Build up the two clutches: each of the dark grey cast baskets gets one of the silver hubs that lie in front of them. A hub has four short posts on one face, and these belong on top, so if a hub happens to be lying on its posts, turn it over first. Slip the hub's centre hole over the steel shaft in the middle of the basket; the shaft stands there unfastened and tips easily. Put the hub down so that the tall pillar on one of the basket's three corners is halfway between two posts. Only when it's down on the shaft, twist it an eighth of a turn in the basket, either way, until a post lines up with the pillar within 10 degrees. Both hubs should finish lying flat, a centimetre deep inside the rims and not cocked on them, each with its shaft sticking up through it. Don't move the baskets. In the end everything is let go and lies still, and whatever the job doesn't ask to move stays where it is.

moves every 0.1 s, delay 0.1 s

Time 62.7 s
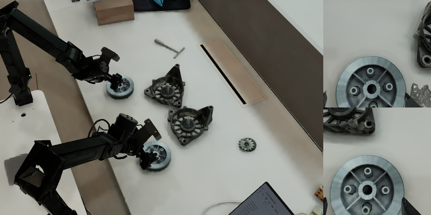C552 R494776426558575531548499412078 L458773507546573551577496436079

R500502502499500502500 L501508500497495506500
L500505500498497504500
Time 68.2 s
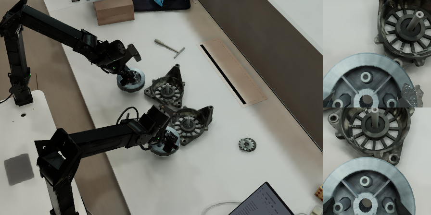C552 R505771437534581548581501441063 L475770506551582526543502410063

R513480518505492495490 L523479500501505492490
R513480518506492495490 L524479500501505492490
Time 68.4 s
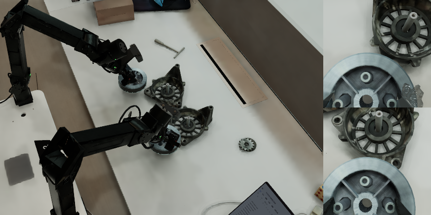C552 R506771440531581549584501445063 L477770506551583523539502408063

R512479517506493495490 L523478500501504492490
R511480516505494495490 L523478500501504491490
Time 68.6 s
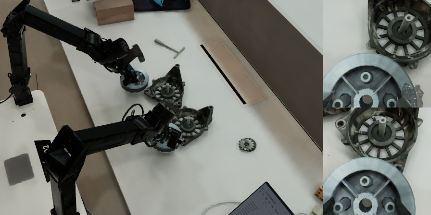C552 R507771440530581550585501447063 L479770505552583522536502407063

R510480514505495495490 L520479501501503491490
R510481514506495495490 L519479501501502492490
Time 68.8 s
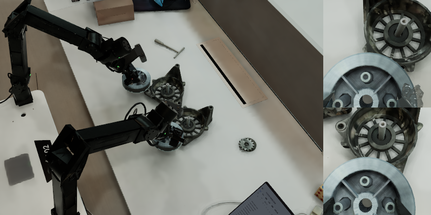C552 R508770441530581550586501449063 L480770505552583521534502406063

R510480515506495495490 L521477500500503491490
R510480516506495495490 L521477500500503491490
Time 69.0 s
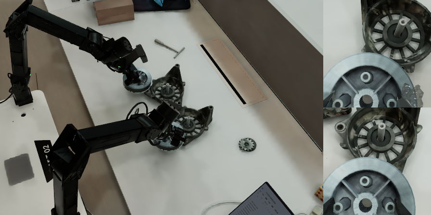C552 R509770442529581551587501450063 L481770505553583520532502405063

R508480514506496495490 L518478500501501491490
R506481512506497495490 L515479501501500491490
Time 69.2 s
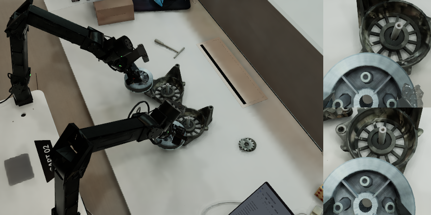C552 R509770443528581551587501451063 L482770505553583518531501405063

R506482510506497496490 L514478502501499491490
R506481510506497496490 L514478501501499491490
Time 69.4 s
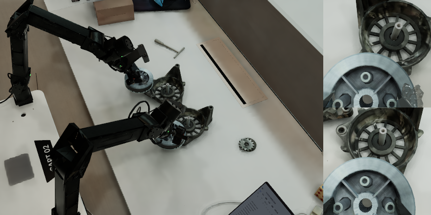C552 R509770443528581551587501452063 L482770505553583518531502405063

R506481511506498495490 L514478501501499491490
R506481511506498495490 L514478502501499491490
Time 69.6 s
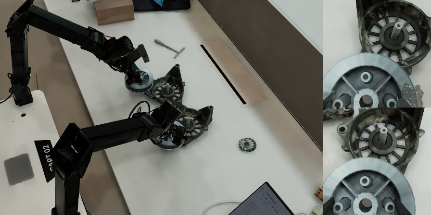C552 R510770443528581552588501452063 L483769505554582518531501405063

R505484509505498496490 L512481502501499492490
R503488506504499497490 L508487501500500495490
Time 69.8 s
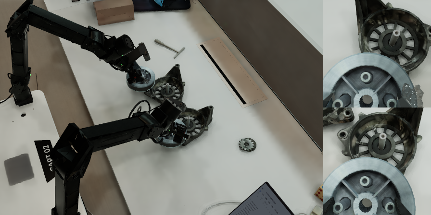C552 R511767445529578555588500453063 L485766505558579519531500405063

R501493503 L503492501
R501496502 L501496500
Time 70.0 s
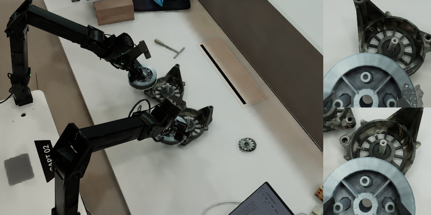C552 R511766445530577556588500453063 L486765505558579519531500405063

L501498499
hold
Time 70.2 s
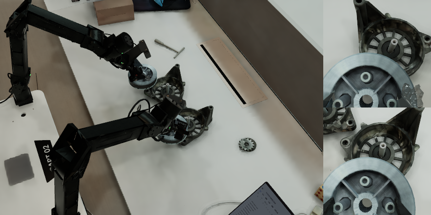C552 R511766445530577556588500453063 L486765505559579519531500405063

hold
hold
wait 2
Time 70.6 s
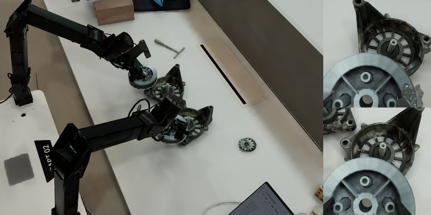C552 R511766445530577556588500453063 L486765505559579519531500405063

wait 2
R503500502 L504501500
R505500505 L507501499
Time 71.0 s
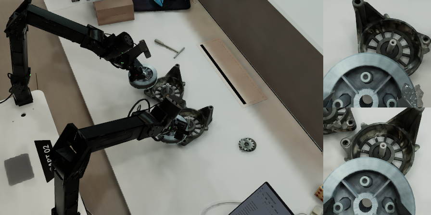C552 R511766445530577556588500453063 L486764505559578519531499405063

R511501512499500501490 L516502498
R516503518 L522506497
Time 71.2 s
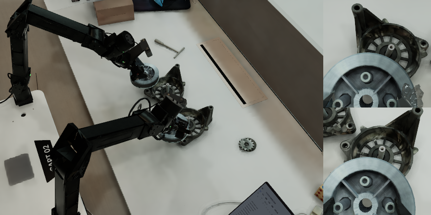C552 R513765448530577557589499454063 L489763505560578519531499405063

R520505522498500502490 L529506496
R520506522497500502490 L530506495
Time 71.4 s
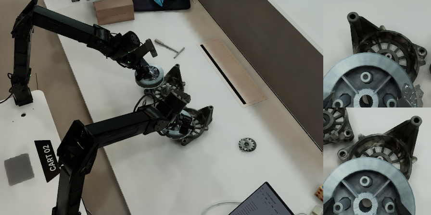C552 R517765452530577557589500454063 L495764505560578518530499405063

R514506515498501502490 L521506496
R511506511498501502490 L516506497500499503490
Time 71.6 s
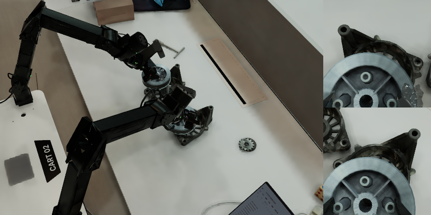C552 R521765457529577556589500454063 L502764503560578518530499405063

R510506511497501503490 L514506498500499504490
R511505511 L514506498
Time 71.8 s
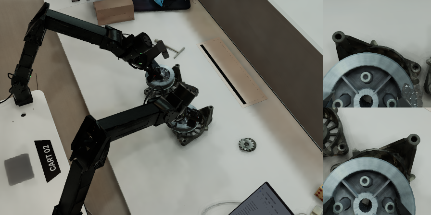C552 R523766459529578556589500454063 L504764503560578518530499405063

R507505508 L510506498
R505506505 L507507499
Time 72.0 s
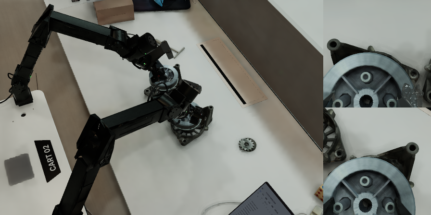C552 R525766461529578555589500454063 L507765503559579518530499405063

R505506504 L505507499
R505506504 L505506499
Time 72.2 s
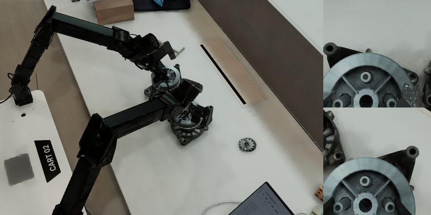C552 R526766462528578555589500454063 L509765503559579518530499405063

R504505503 L504506499
R502506501 L502506499
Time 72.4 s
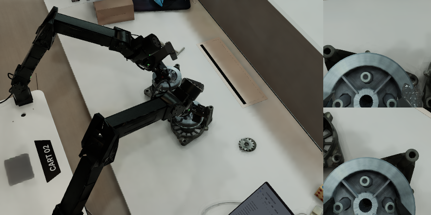C552 R527767463528578555589500454063 L510765502559579518530499405063

R501507500 L500508500
R500507499 L499508500
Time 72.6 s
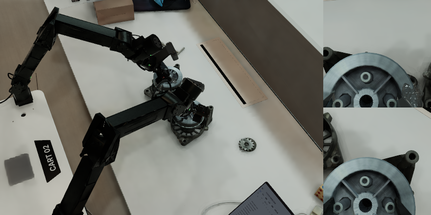C552 R527767463528579555589501454063 L510766502559579518530499405063

R500507499 L499507500
R501505499 L499506501
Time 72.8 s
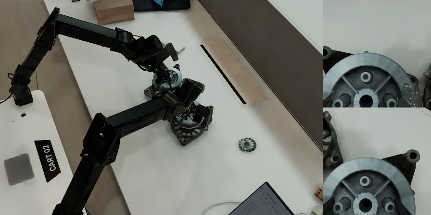C552 R527768463528579555589501454063 L510766502559579518530499405063

R500506499 L499506500
R500505499 L499506500
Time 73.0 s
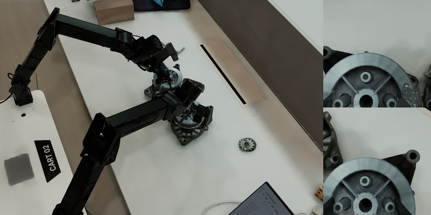C552 R527768463528579555589501454063 L510766502559579518530499405063

R500505499 L499506500
R500505499 L499506500
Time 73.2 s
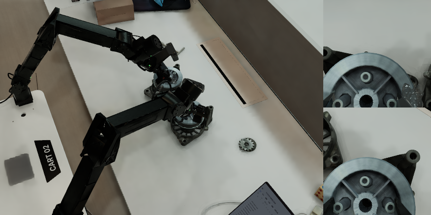C552 R527768463528579555589501454063 L510766502559579518530499405063

R500505499 L499506501
R500504499 L499505501
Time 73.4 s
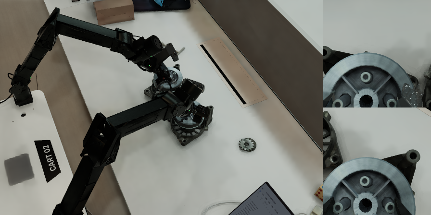C552 R527768463528579555588501453063 L510767502558579518530499405063

R500503499 L499503501
hold
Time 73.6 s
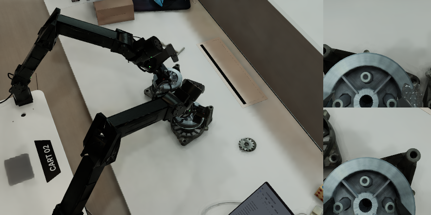C552 R527769463528579554588501453063 L510768503558580518531500405063

hold
hold
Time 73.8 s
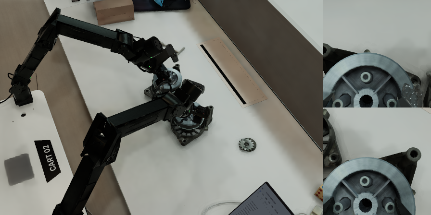C552 R527769463528579554588501453063 L510768503558579519531500405063

hold
R500501500 L500501499
R500502500
R500503500 L500501499
R500503500 L500502499
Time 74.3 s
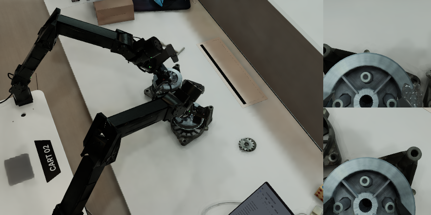C552 R527770463528579554588501453063 L510768502558579519531500405063

R501503500 L499502499
R501503501 L499502499
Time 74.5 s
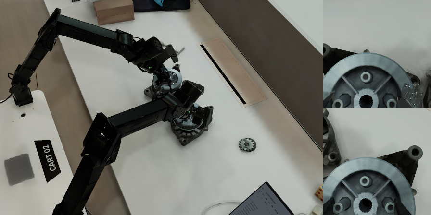C552 R527770463528579554588501453063 L510769502558580519531500405063

R501502501
R500503500
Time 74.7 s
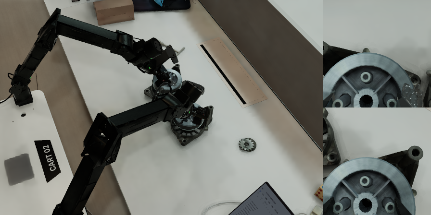C552 R527771463528579554588501453063 L510769502558580519531500405063

R500503500
R500502500
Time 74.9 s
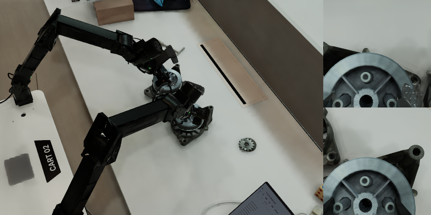C552 R527772463528580554588501453063 L510769502558580519531500405063

hold
hold
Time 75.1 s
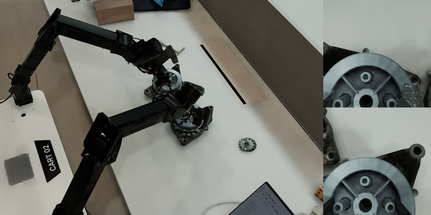C552 R527772463528579554588501453063 L510769502558580519531500405063

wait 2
R500503500 L501500500
R500507500 L501502499
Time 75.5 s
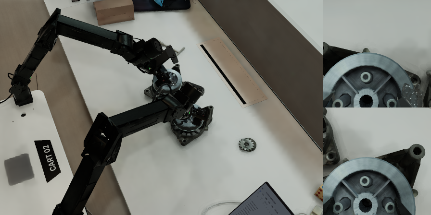C552 R527772463528579554588501453063 L510769502558580519531500405063

R500509500 L501502499
R501508500 L501503499
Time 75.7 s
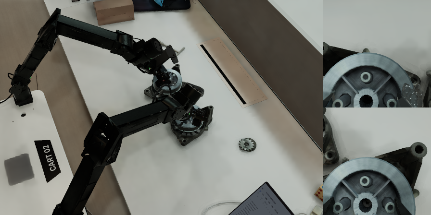C552 R527774463528579554588501453063 L510769502558579519531500405063

R501505500 L500504500
R500503500 L500505501
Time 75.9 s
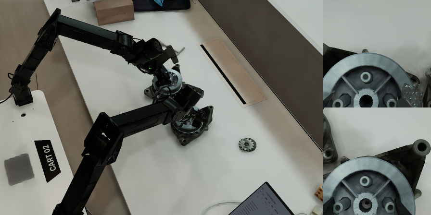C552 R526775463528580554588501453063 L510769502558579519531500405063

R501503500 L500505501
R501503500 L500505500
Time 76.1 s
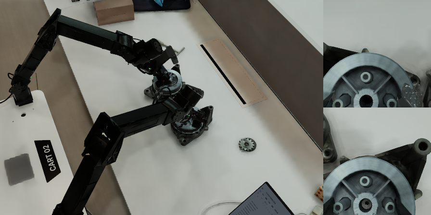C552 R526776463528579554588501453063 L510769502558579519531500405063

R501503500 L500505500
R500503500 L500504501
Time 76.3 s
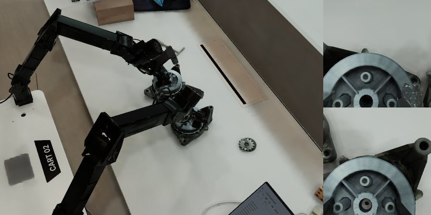C552 R527776463528579554588501453063 L510770502558579519531500405063

R500503500 L500503501
R500504500 L500503500
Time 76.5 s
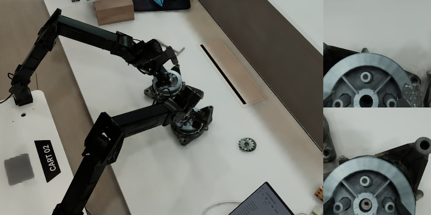C552 R527777463528579554588500453063 L510770502558579519531500405063

R500506500 L500503500
R500505500
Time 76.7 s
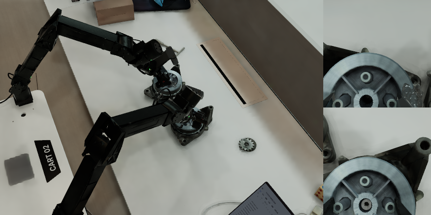C552 R527778463528579554588500453063 L510771502558579519531500405063

R500502500
hold
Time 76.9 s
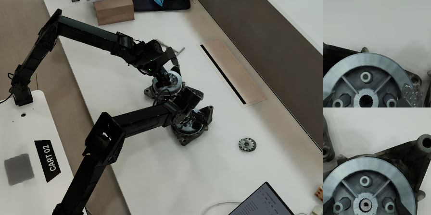C552 R527778463528579554588500453063 L510771502558579519531500405063

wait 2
L500503501
L500507501
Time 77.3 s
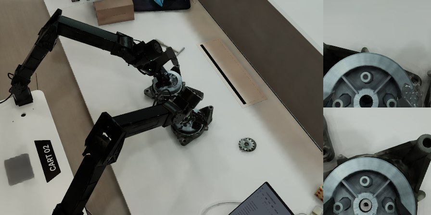C552 R527778463528579554588500453063 L510771502558579519531500405063

L499510500
L499510500
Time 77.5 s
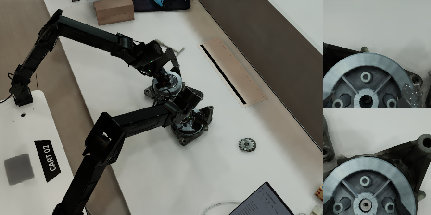C552 R527778463528579554588500453063 L510773502558579519531500405063

L500506500
L501503500
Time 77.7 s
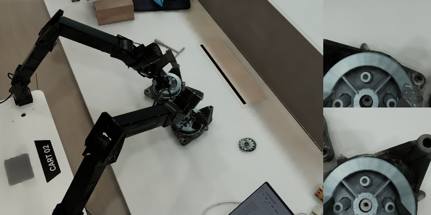C552 R527778463528579554588500453063 L509775502557580519531500405063

L501502500
L501503500
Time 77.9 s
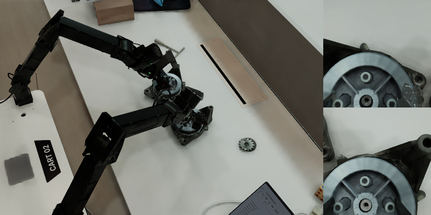C552 R527778463528579554588500453063 L510775502558579519531500405063

L500504500
L500503500
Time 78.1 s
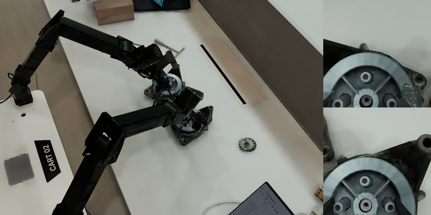C552 R527778463528579554588500453063 L510776502558579519531500405063

L500503500
L500504500
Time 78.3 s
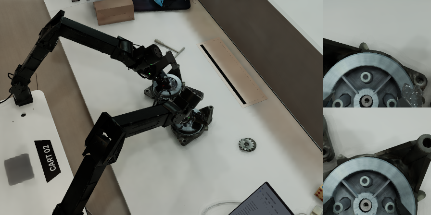C552 R527778463528579554588500453063 L510776502558579519531500405063

L500505500
L499505500
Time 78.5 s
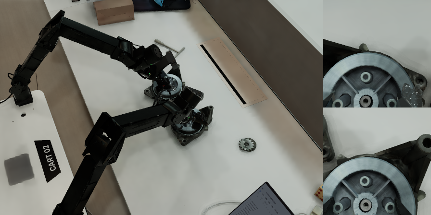C552 R527778463528579554588501453063 L510776502558579519531500405063

L499503500
hold
